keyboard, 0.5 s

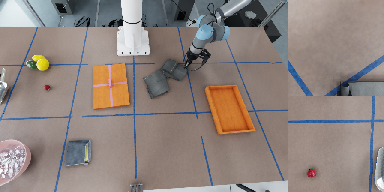R -736 606 371, 12 99 6, -99 12 -3, 88. L 351 800 617, 0 100 0, -54 0 -84, 12. Camera 825, 4 91 42, 100 -4 0

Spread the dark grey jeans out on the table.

L> d33 s82 e27 x12
